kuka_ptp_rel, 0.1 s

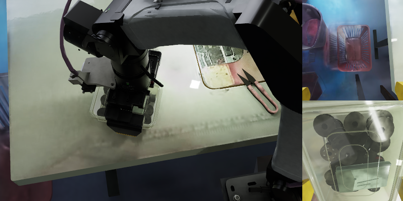R joints 49 104 66 -54 0 -19, 202 -83 43, -2 -2 -100, 92 -38 -1, 94. L joints 13 77 97 -84 6 12, 270 353 307, 43 -1 -90, -1 -100 0, 94. Camera -110 -56 717, 41 -7 -91, -18 -98 0

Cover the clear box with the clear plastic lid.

R: PTP_REL {A1 0.02, A2 -0.62, A3 1.21, A4 -1.80, A5 0.00, A6 0.02}
R: GRIP(94.4)
